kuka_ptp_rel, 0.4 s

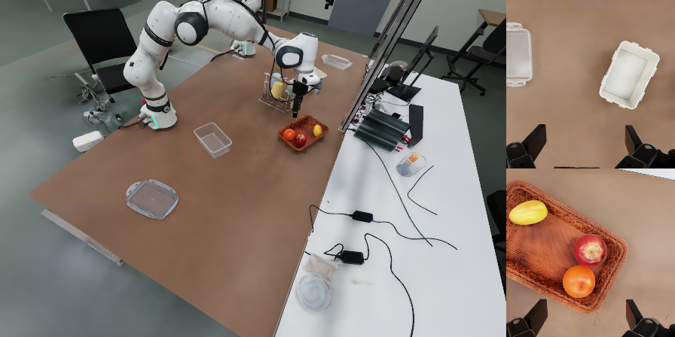R joints 23 39 0 -76 -13 119 22, 709 -279 199, 15 -13 -98, 12 -98 15, 88. L joints 1 1 -6 -90 1 95 1, 581 511 460, 4 1 -100, -8 -100 -1, 88. Camera 852 -1168 868, -22 55 -81, 89 45 7

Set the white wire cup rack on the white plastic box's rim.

R: PTP_REL {A1 -0.05, A2 0.18, A3 0.02, A4 0.33, A5 0.25, A6 -0.23, A7 0.11}
R: GRIP(88.3)
L: GRIP(88.4)
